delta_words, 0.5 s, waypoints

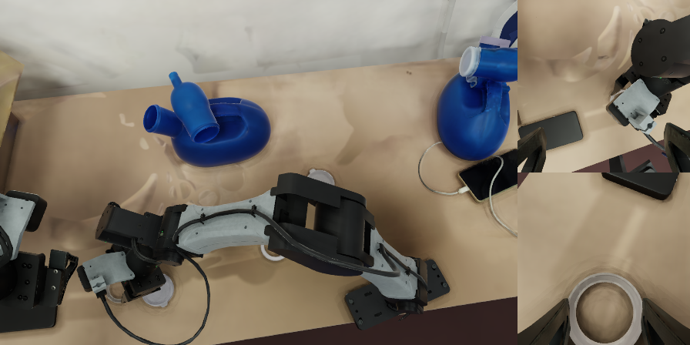R -241 785 122, -56 76 -33, -52 -1 86, 56. L -290 558 123, 7 89 45, 99 0 -16, 90. Camera 803, 2 91 42, 100 -3 0

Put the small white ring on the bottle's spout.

R right 5 up 32 near 1 tipright 2 close 41 L right 0 tipaway 0 open 1
